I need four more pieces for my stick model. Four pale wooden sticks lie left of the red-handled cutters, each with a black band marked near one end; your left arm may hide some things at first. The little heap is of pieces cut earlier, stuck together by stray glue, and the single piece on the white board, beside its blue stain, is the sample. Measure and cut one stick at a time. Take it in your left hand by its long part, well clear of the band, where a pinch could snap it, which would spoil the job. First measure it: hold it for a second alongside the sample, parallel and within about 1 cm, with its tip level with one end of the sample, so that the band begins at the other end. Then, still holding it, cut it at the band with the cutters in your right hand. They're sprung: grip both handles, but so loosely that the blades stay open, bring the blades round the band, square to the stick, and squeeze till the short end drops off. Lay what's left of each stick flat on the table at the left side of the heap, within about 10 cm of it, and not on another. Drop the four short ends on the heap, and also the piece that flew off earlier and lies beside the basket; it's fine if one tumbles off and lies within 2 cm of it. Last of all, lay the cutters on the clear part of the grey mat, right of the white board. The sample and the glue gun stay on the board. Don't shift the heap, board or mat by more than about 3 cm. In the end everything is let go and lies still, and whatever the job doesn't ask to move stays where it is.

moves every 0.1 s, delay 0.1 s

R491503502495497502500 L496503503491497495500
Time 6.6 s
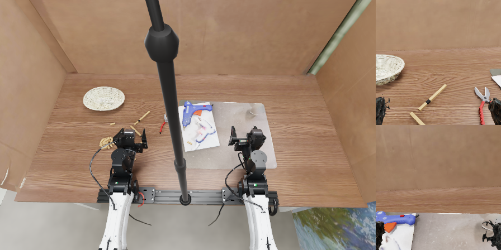C560 R560695362494501600600508506091 L438701361500512599600505500091

R482506503491494504500 L491507506483495490500
R461510507480489505500 L480508513472486479500
R447506509473487506500 L470500519468477470500
R438505512471490504500 L464502525467468463500
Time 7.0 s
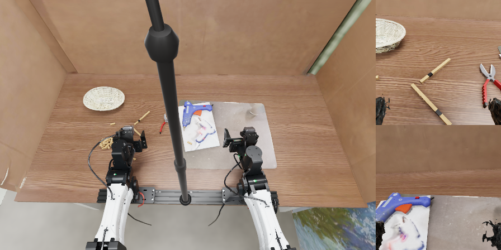C560 R546702363477524594597514520091 L433711363493549587599492512091

R437506515472495502500 L461504529471461460500
R437507517477500498500 L461505531477456462489
R437506519481504496500 L460506532480452465489
R436506520487508495500 L460506533484450469481
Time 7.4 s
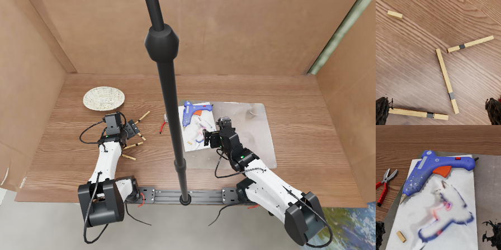C560 R522711366470558576595516526091 L421720369488585551576474560081

R435506522492511495500 L458507536486448472486
R433504523498514497500 L458509535487447476480
R433505524501515498500 L458511535488446479486
R433507523505517499495 L458512535491448484480
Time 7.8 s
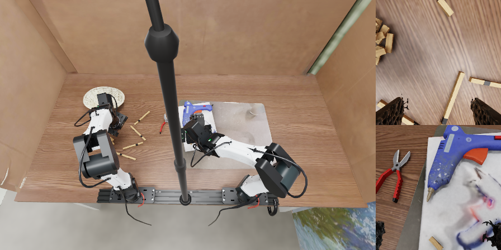C560 R498718371479569570598510519091 L408726378492598521527482595054

R433507524508518501495 L458513535492449487486
R437508522509517503500 L461512531495459491491
R443509521510516503500 L464511529498468495500
R456512518508512502500 L474506522501480498500
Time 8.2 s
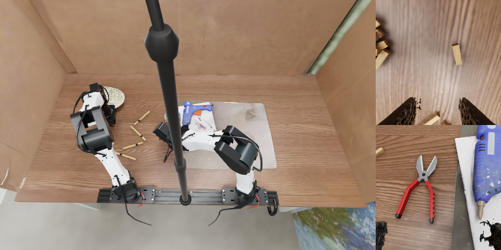C560 R475725376489566574599508508087 L397733387497600507483493598037

R466515515507508501500 L481502517502488500500
R479511511505505500500 L489498511502493500500
R485507509504504500500 L492497508502496500500
R489499507503503501500 L493497506502497500500
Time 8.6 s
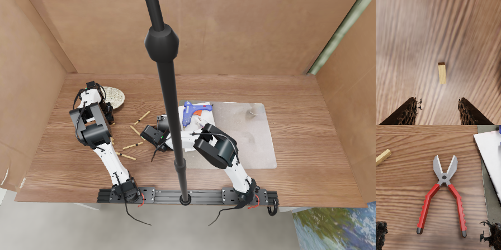C560 R467732379493565576600507503087 L394734390497600507474492596037

R492496506503502501500 L493497505
R495495504503501500500 L494497505
R496496504503501500500 L494497505
R496496504503501500500 L496498505
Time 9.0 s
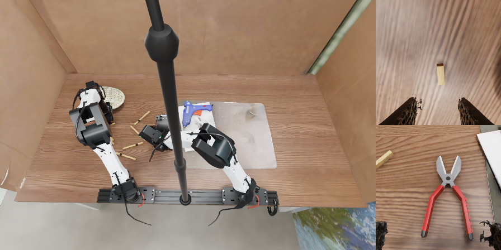C560 R466731379493564576600508502087 L393734391497600508473492596037

R496496504503501500500 L497499503
R496497503
R497498502
R498499501
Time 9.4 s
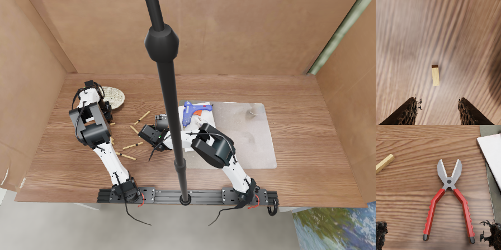C560 R466731380494563578600508501087 L392733392497600509472491596037

hold
hold
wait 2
R501504501499501500500 L501504500499499500500
R502508502499502499500 L501507500498499500500
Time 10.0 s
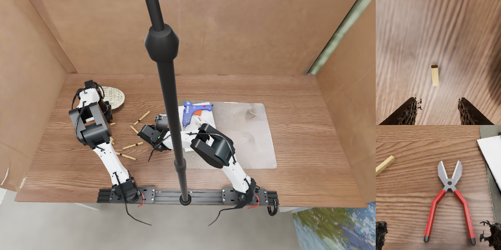C560 R465731380494562578600507501087 L392734392497600509472491596037

R505517504498503497500 L501516501496497498500
R508524505497504495500 L502522501495496498500
R509527505497504494500 L502526501494496498500
R509527504497503494500 L503526501494497498500
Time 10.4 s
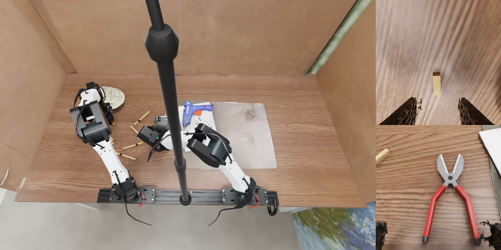C560 R465737381498564577600504499087 L392740391499600503468497595037

R508521503498503495500 L502520502496499499500
R507517503498502496500 L502516501497500499500
R507511503499502497500 L502509501
R506507503 L502505502
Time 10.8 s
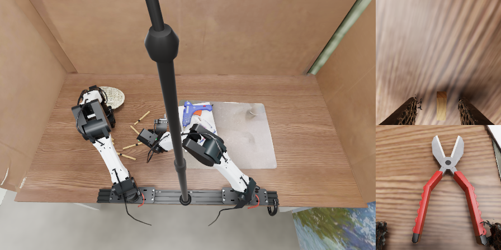C560 R466744380501566575600500499087 L392747391501600498467502594037

R506504503 L502503502
R506502504 L503503502
R506502503 L503503501
R506502503 L503502501
R506502503 L503503501
R506502503 L503503501
R505502503 L502502500
R505501503 L501502500
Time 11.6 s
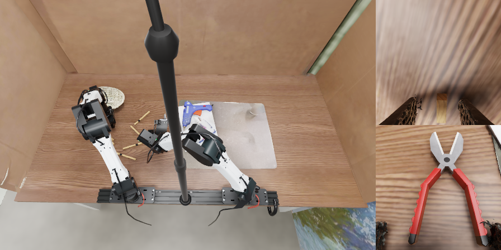C560 R466744381502566575600499498087 L392747391501600498467502594037

R503501501 L501502500
R502501500 L501502500
L501502500
L501502500
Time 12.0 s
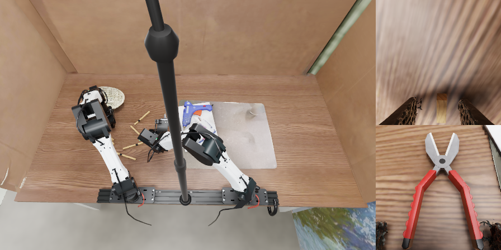C560 R467744381503566575600499497087 L392747391501600498467502594037

L501502500
R500500500499500500470 L501502500499500500463
R500500500499500500470 L501502500499500500463
R499500500500500501486 L501502497498500500489
L501502497499500499494
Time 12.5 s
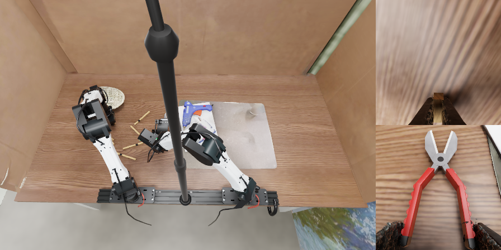C560 R467745381504566575600498497059 L392747392501600499467502594007

L501502498499499500494
L501502497499500499494
R498496501 L500498498499500500494
R497492501500500502500 L500495499500500500494
R495481502502500504500 L498485503503500502494
R493470504503500507500 L497476506506500503494
R493459500503500513500 L497467506508500504494
R493447497503501519500 L496458506509500505494
R500438482499502532500 L498455490509501505494
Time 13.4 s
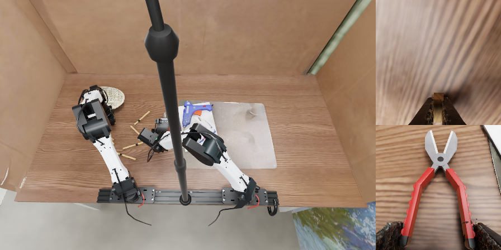C560 R466739381499565576600506496059 L392745392500600500467500594007

R506439467494502542500 L500458475507501504494
R511448451488501549500 L502471453503501502494
R511458441483499553500 L499481441501501502494
R510474431477495551500 L496490440499500501494
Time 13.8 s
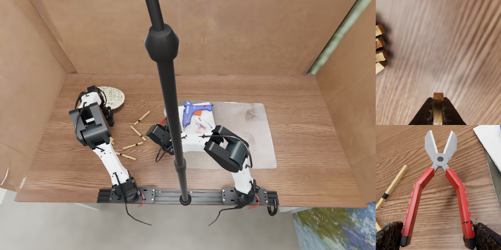C560 R470721372471560575585552491059 L394739380500600501467499594007

R508486422473491548500 L496493449499500500494
R507494417469487545500 L497496468500501500494
R508496416467485543500 L498498480500502500494
R508496417466483538500 L498496490
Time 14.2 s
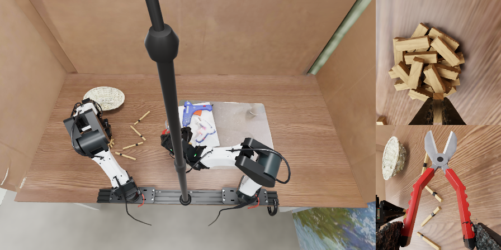C560 R474717350436551558549585480059 L395741366503600496466505594007

R508496418466481534500 L498495493501501501494
R506497433471483526500 L498495493
R505498447477485518500 L498495493
R503499465485489510500 L498495493
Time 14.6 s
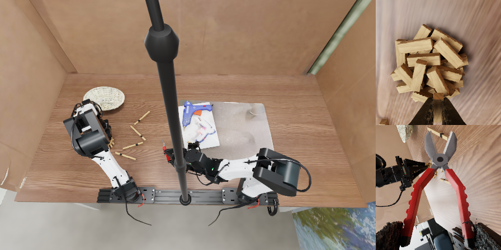C560 R476716332416540536525589461059 L395741366502600496467504594007

R502498476492492505500 L498495493
R501496483496494503500 L498495494
R501496486498495503500 L498496496
R502497488499495502500 L498496499501501501515
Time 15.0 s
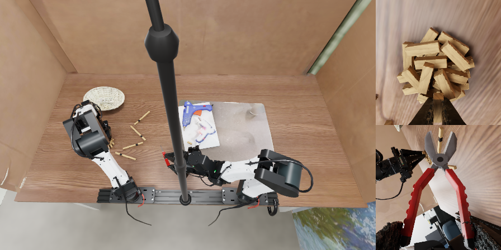C560 R476716329413539531523587456059 L395741364503600496466505594007

R502498488500495502500 L498495501502501501515
R502498491500496501500 L498495503502501502511
R501499494 L499497503
R500499497 L499499502
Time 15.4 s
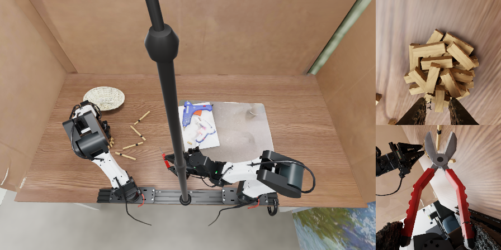C560 R476715326412537528523587456059 L394740364502600497467504594021

R501502499
R501502500
R501502500
hold
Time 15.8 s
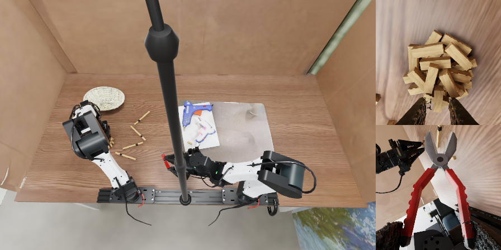C560 R476715326412538527523587456059 L394740364502600497467504594021

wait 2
L500495502501500500500
L499491503503500501500
L500482503506501503500
L502475503508503505500
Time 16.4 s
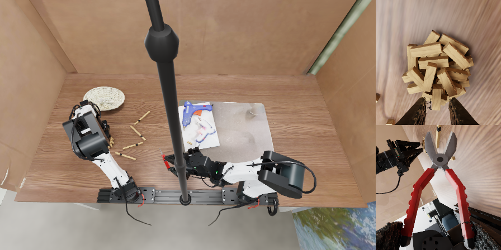C560 R476715326412538527524587456059 L394737365500600500467500594021

L518480489508512505505
L532488476506521505505
L549497459506531508508
L555500453508538511506
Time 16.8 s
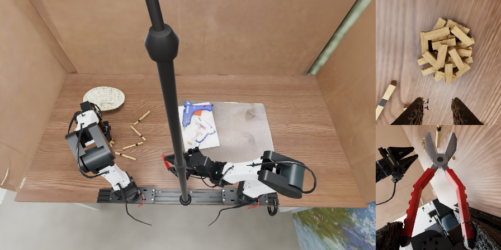C560 R476715326412538527524587456059 L402731358493599511483487598029

L552505457508538511508
L544510468507537511505
L529514484501527505500
L518515493495518501500
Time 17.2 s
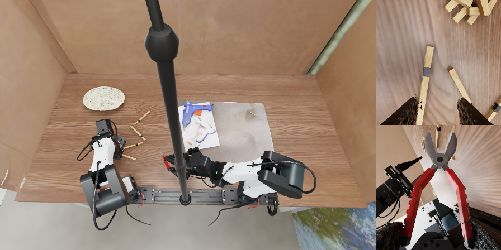C560 R476715326412538527524587456059 L417732345488596526522477595036

L508511500494509499500
L505508499495505498500
L503505499497502499500
L502504500
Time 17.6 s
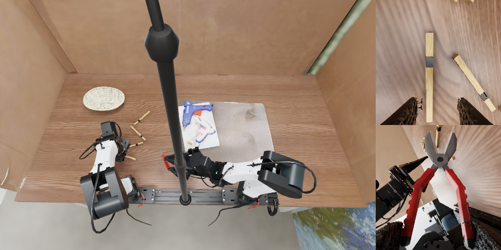C560 R476715326412538527524587456059 L419734345490597524528480594036

L502504499
L502504499
L501503500
hold
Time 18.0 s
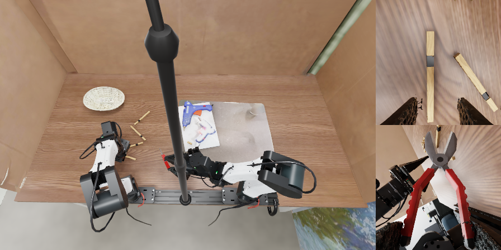C560 R476715326412538527524587456059 L419735345491597522528481594036

hold
hold
hold
L502504500498501499500
L504508500495502497500
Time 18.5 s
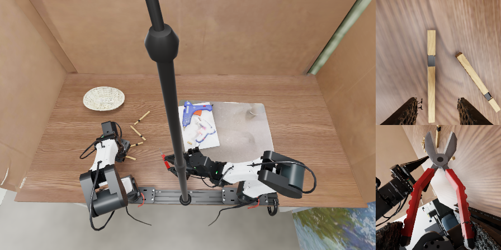C560 R476715326412538527524587456059 L419736345491597521529482594036

L506517498489502495500
L506523500485502494500
L504520503486501494500
L500516506489500495500
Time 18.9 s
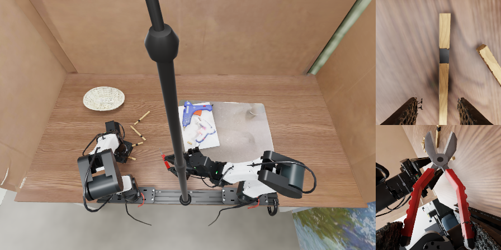C560 R476715326412538527524587456059 L422744342498600503531498595036

L498508507494499497500
L498504507497499498500
L499500506
L499500504
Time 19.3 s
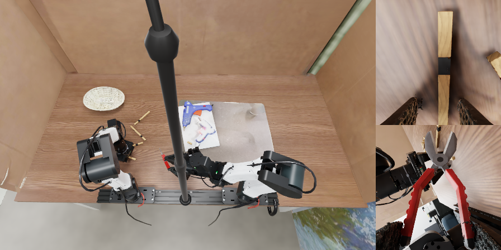C560 R476715326412538527524587456059 L421746343500600497531503595036

L500500503
L500500503
L500500503
L500500503
L500500503
L500500503
L500500503501499499464
L500500503501499499464
